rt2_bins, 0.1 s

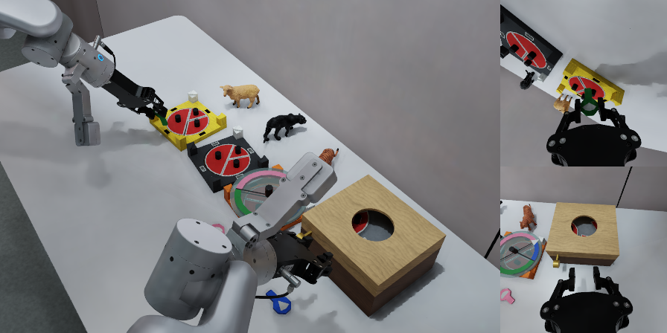R 513 -236 140, 78 11 -61, 14 -99 1, 29. L 511 246 73, 58 -13 -80, -44 78 -44, 27. Camera 203 -529 717, 41 58 -70, 82 -57 0

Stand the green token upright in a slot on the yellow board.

0 128 128 128 128 128 128 146 127 128 126 151 125 97 255
